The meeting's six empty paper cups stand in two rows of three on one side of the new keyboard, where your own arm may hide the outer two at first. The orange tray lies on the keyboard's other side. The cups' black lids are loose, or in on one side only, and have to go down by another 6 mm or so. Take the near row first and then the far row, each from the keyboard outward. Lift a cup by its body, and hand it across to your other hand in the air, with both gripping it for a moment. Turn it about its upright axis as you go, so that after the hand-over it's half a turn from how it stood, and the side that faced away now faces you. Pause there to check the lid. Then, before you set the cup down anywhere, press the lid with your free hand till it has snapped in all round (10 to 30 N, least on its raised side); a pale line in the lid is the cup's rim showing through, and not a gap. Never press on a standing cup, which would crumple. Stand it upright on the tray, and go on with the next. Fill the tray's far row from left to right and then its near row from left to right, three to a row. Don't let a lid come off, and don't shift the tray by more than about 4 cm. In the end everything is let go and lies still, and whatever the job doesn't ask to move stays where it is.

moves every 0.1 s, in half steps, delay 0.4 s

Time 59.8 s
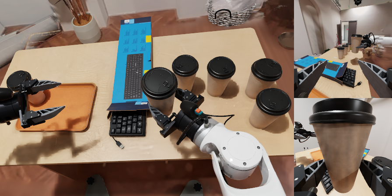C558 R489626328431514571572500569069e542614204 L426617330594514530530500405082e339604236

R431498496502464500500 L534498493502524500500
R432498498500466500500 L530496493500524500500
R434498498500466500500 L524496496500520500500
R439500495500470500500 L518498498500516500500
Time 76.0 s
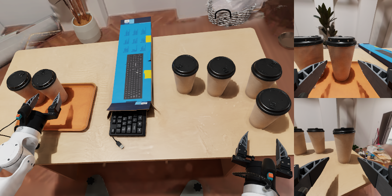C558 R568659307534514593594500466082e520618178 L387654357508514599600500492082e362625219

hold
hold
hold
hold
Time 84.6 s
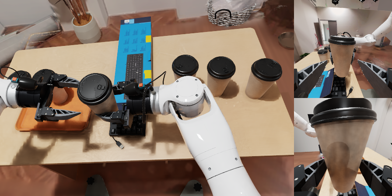C558 R448626324401514509509500600069e533616243 L443616325599514493493500400082e351607256

L555504491
L538504495
L526502496
L512502499500502500485
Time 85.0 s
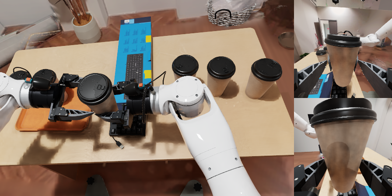C558 R448626324401514509509500600069e533616243 L452618324599514493493500400082e354609258

L504502498500502500485
L500500500500500500492
L500500500500500500492
L502500498500500500493
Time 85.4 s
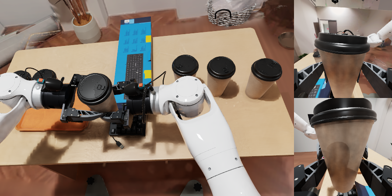C558 R448626324401514509509500600069e533616243 L459618324599514493492500400079e357611259

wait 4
R500500500500498500515
R500500500500498500515
R516500501500500500509e514488501
R532500499e524486496 L500502500
R554504501 L500502502500490500490
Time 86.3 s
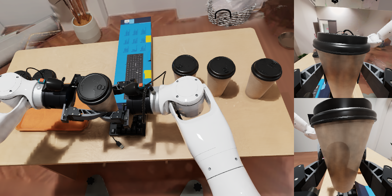C558 R448626324401514508509500600071e533616243 L459618323599514492492500400075e357611259

R566502498 L498502502500480500490
R570488500 L496502498498474500490
R564474498 L496502500498468500490
R540452500 L494504501500468500490
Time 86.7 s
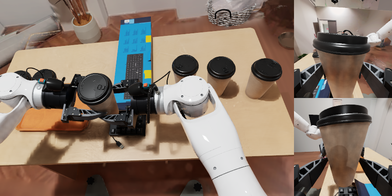C558 R452626323401514507508500600082e536614242 L459618324599514494494500400075e357611258

R518436502 L492506501500472500490
R506444501e524472502 L494504501498480500490
R504444504502504496500e528470498 L494504503498480500490
R502440500501508492500 L493504509500476500490
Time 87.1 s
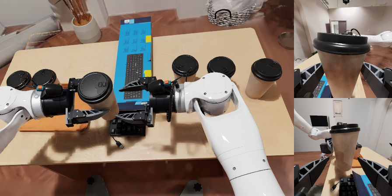C558 R464622323401514508508501600082e541611240 L459618326598514515516500401075e353613250

R502438500504506496500 L494506505500480500490
R502466500 L496504500500490500490
R502488502
R502472504499510494460 L495502507500484500490
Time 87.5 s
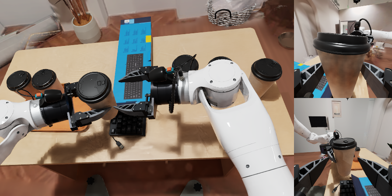C558 R465611323402516510510501599082e545606240 L458619327593514533533500406075e351615242

R503450506499518486460 L491504515500470500490
R496456502501520484460 L495506507498468500490
R490474505499520484460 L493504509498468500490
R483492508497518486470 L493504509500468498490
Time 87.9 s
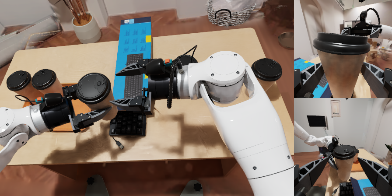C558 R465604323402518513514501599075e548604239 L457620328590514542542500409075e351616238

R477498512499516488487 L493504511500468498490
R471502515499510492500 L495508507498470498490
R467504515500504496500 L495506508500468500490
R467506517 L497506508500468500490
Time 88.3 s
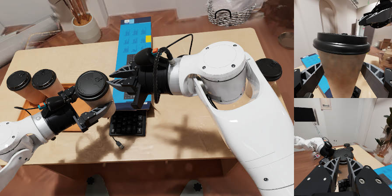C558 R464598324408529527529501596013e550601237 L454620332577514563563501423075e354620231

R469506517 L501504506498470498490
R483504512 L502504502498482498490
R487502511 L502502500500488498490
R485504513 L496502504500484500490
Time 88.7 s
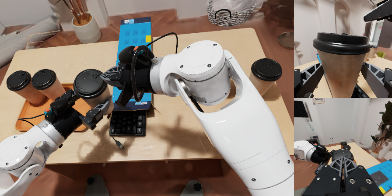C558 R458599327412534533535500594003e548603240 L452622335558514580581501441075e361625226

R485504511 L502504502498484498490
R489504509 L502502500500488498490
R491504511 L502504500500492500490
R489504511 L500504500500494500490
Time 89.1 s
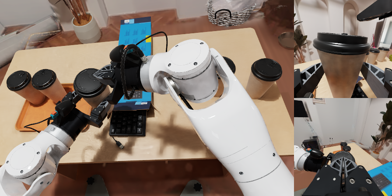C558 R454599330412534533535500594003e545604243 L451622336545514588589501454075e368628223

R489502511 L500502500498494500490
R491502509
R497502506
hold
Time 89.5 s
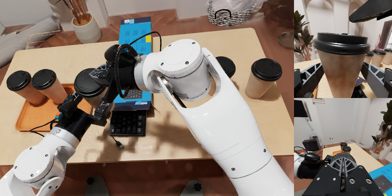C558 R451600331412534533535500594003e543605245 L451622337538513592593500462075e373630222

R502500504
R502500504
hold
hold
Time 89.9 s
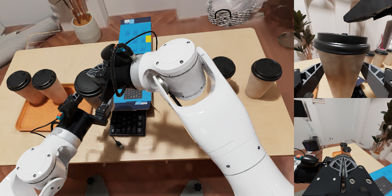C558 R449601332412534533535500594003e542605247 L451622337535514592593500464075e374630221

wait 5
R482506506
R465510511
R474522504
R492532501
R500540500
R502542498
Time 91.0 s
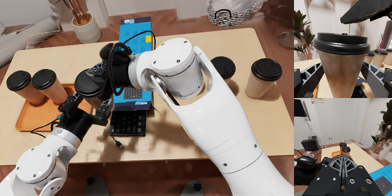C558 R447601333412534533535500594003e541606248 L451622337536514592593500464075e374630221

R502540498 L502494500
R502540496494502497500 L502490502
R502530498496502496500 L500490502
R502528496496500496500 L500488502
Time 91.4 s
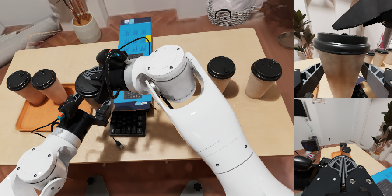C558 R445605334411532533535498594003e539608248 L450624337535516592593500464075e374630221

R504500496496500496500 L500488502
R504476496493500495500 L500490502
R502456498 L500494502
R502444498 L496506502
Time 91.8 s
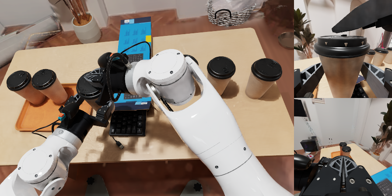C558 R445607334411531534535498594002e539608247 L451624336535516592593500464075e374630221

R500460498 L498518500
R498482498 L498518498
R498498496 L500514498
L500510498
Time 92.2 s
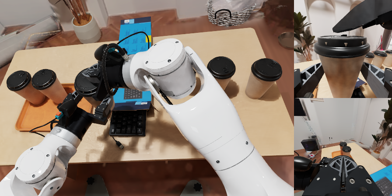C558 R445601334412535533535501593002e539606250 L451620337536512593593500464075e374630222

L500506498
L500504498
hold
hold
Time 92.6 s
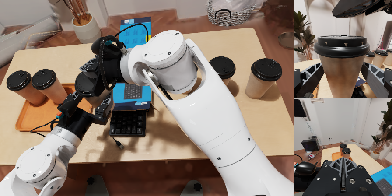C558 R445598334412535533535500594002e539605251 L451622337536514592593500464075e374630222

hold
hold
hold
R508500501502508502540 L495500507500498500490
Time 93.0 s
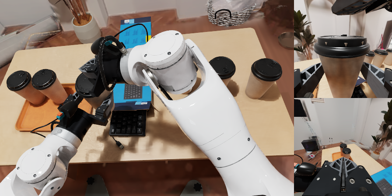C558 R445598334412535533535500594002e539605251 L451622337536514592593500464075e374630221

R516500505502514502540 L487500511500496500490
R537510507500524504540 L470506527502492500490
R553516509503534506540 L457512540502490500490
R557532507502534504534 L450520545500490500490
R555536505502528502518e518514434 L450520545500490500490
R553544505500526502505e517508438 L452526544502490502490
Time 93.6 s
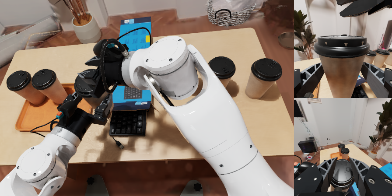C558 R448598334414533540542500591042e540607247 L449623338534514593594500466075e374630222

R551550506502524502500 L454528542502488500490
R547552506502524502500 L452532542500488500490
R549552506500524502500 L454530542500488500490
R547550506502522504500 L454528544500488500490
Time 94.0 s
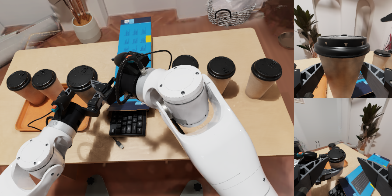C558 R459604336425530559562500579082e542612234 L439628347527514595596500473075e374630223

R549550506502524502500 L456528544500488500490
R549554506500524502500 L454528542502490500490
R547550506502522502500 L456530542502490500490
R549554508502524502500 L455536540500490500490
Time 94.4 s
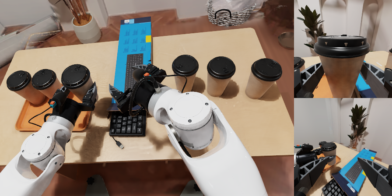C558 R469614338436527572574500567082e543615222 L429635355518515597598500482075e374630226

R549554508500524502500 L459536540500492500490
R549554506500524502500 L465538533
R549552508502524502500 L470538527
R549556506502524502500 L479534518
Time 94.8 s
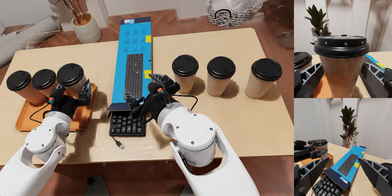C558 R480625339450524584586499551082e541617213 L419643364510514599600500490075e375630230

R549556506502524500500 L487528511
R549556506500524500500 L495518507
R547554506500524502500 L500514504
R545556506502522502500e463520487 L504506504
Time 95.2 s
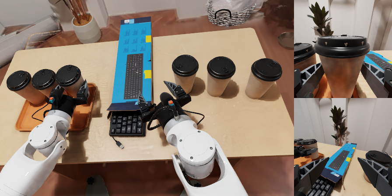C558 R489634341463521590593500538082e537619207 L413651368508514599600500492075e376630233

R545558506502522500500e461522491 L504500504
R549560508502526502500 L504500502500500500514
R545560510502528502500 L504500502500500500509
R537556513502532500500 L501498492500500500506
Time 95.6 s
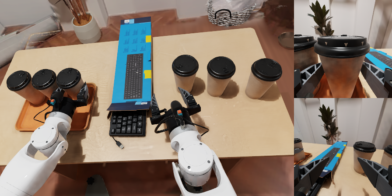C558 R499644342479519596598500521082e532623204 L411655369507514599600500493075e376630234

R529548515504536500500 L498496482
R511530513504528502500 L495498462
R501514512502516502500 L494498454
R501502510502512500500 L494500458
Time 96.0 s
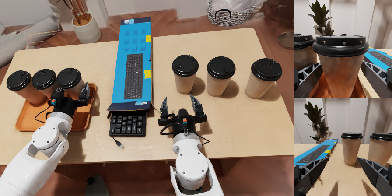C558 R509655344499517599600500501082e523627204 L412655369508514599600500492082e377630233

R501502506500508500500 L496502474
R496502502 L496500480
L496498478
L494500478
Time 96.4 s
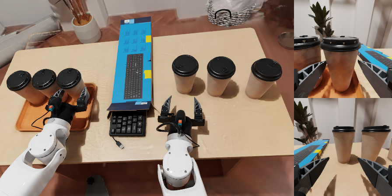C558 R512660347516514598599500484082e515631207 L412654363508514599600500492082e375630228

L494500482
L495498484
L497500484
R498502502 L497500484
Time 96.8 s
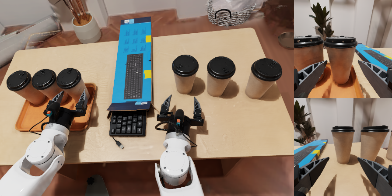C558 R512660347518514597598500482082e513631208 L411654358508514599600500492082e373630224

L497500488
L495500494
L496498498
L496498500
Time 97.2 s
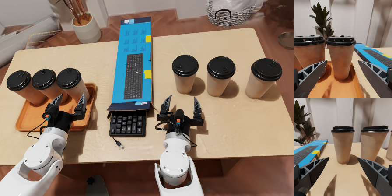C558 R512660347518514597598500481082e513631208 L411654355508514599600500492082e372630221

hold
Le508502495
Le508502495
hold
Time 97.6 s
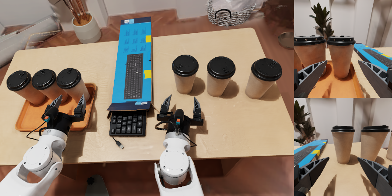C558 R512660347518514597598500481082e513631208 L411654354508514599600500492082e372629220

hold
hold
R503502512 L502496498
R504502524 L502492496500504500500
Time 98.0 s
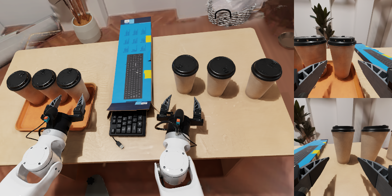C558 R512660347518514597598500481082e513631209 L410654354507514599600500493082e372630219

R506504546 L505480492502510500500
R509510561 L503472488502512500500
R512508567 L504460482500516500500
R512508567 L506450479500520500500
R509508561 L506442479502520502500
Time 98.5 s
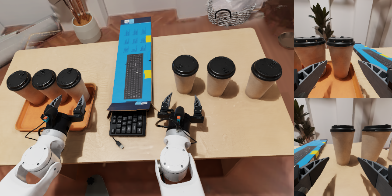C558 R513661351519514597598500481082e513632212 L411652353510514598600500490082e371629219

R509508553 L508442477502520502500
R507506538 L512442479500522500500
R504504526 L514442481500522500500
R501502512500500500480 L515440485502520502500
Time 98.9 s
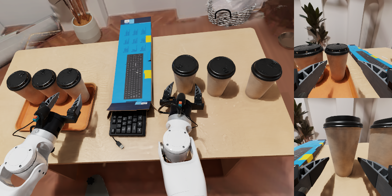C558 R515663364519514597598500481082e511631225 L413644349522514596597499477082e364626217

R498500504500500500480 L515442487502522502500
R500498500500498500489 L515444489502522500500
R500496500500498500493 L513446489502520502500
R498474498500498500493 L515452489502520502500
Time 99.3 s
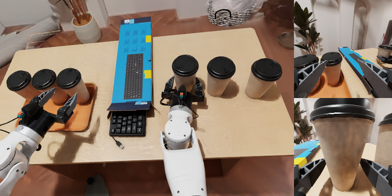C558 R517664371519514597598500481078e510630233 L416633345538515592593499462082e355621216

R494454497502496500493 L515456491502520500500
R489436491502490500504 L511470493502518500500
R483432485500486500500 L510478495502514502500
R480426484504484500490 L510486495502514502500
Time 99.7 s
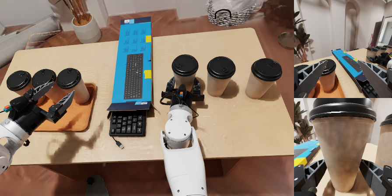C558 R516663372518515597598500482069e511630233 L420623342552515584585499448082e349616218

R487452489504490500490 L506488497502508500500
R487458487502488500504e510500481 L502492500502506500500
R472448480500482502500 L508494495502512500500
R474432478502480500500 L508494495502514500500
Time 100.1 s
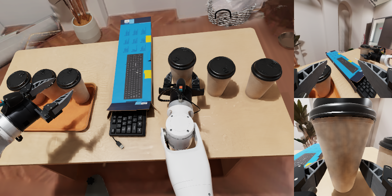C558 R512651370510515598599500490069e515630228 L423618340562515577578499437082e345613220

R480452484502486500500 L506496497500508500500
R478456480502484500500 L508496497500508500500
R462454473500476500500 L511498493500514500500
R463444473502476500500 L509498493502514502500
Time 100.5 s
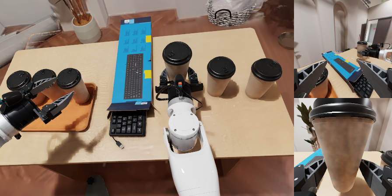C558 R507641367499515599600500501069e518629224 L425617338568514572573500431082e344612222

R457456468502472500500 L511496493502516502500
R450466462502470500500 L515496491502520500500
R448482460500468498500 L515496491502520500500
R446490461500466498500 L515498491500520500500
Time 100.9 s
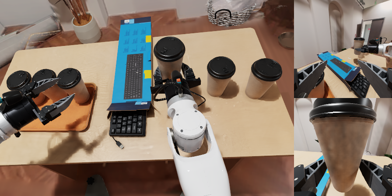C558 R501632362484514598599500516069e524627221 L427617337574514566567499425082e343610224

R446498459500466500500 L515496491500522500500
R442498459500466500500 L515496493502522500500
R442500459500466500500 L515496493502520500500
R442496459502464500500 L515496491502520500500
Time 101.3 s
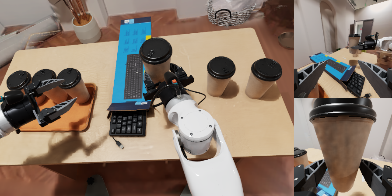C558 R490626355463514592593500538069e530624219 L430617334583514554555499416082e342609228

R446500461500466500500 L517496490502520500500
R447500463500466500500 L517496492502520500500
R444500461500466500500 L517496490502522500500
R446500461500466500500 L515496491502522500500
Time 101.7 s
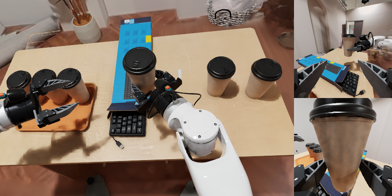C558 R477626346440514579580500560069e535621218 L434617331590514540541499409082e342608234

R446498461500464500500 L515496493502520500500
R451498464500466500500 L514496495502518500500
R470498481502480500500e494502519 L510496499502512500500
R477500484502480500500 L508496499502512502500
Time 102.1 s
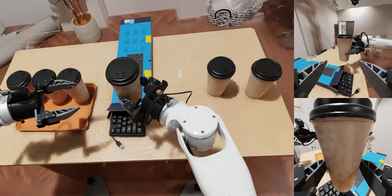C558 R465626337422514561562500579069e538619222 L437617328596514525525499403082e343608239

R472498478500474500500 L508496495500514502500
R477498484500478500500 L508496497502512500500
R479498486500478500500 L508498497502512500500
R483500487500478500500 L506498497500512500500
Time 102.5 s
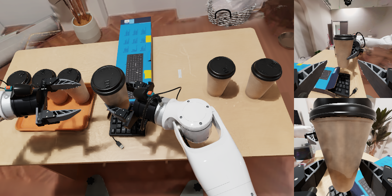C558 R457626331411514544544500590069e537618227 L439617327598514513514499401082e346608245

R487498491500482500500 L504496502502510500500
R487500491500484500500 L504498502502510500500
R487498491500482500500 L506498499500510500500
R489498491500480500500 L506496499502510500500
